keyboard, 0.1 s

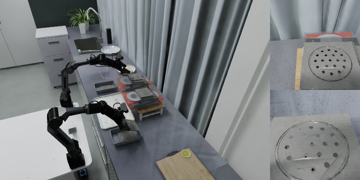R -58 842 799, 58 80 16, 32 -4 -95, 100. L -67 717 1279, 81 51 29, 34 0 -94, 103. Camera 977, 0 59 81, 100 0 0

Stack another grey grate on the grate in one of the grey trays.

R> a2 f2 s1 x14
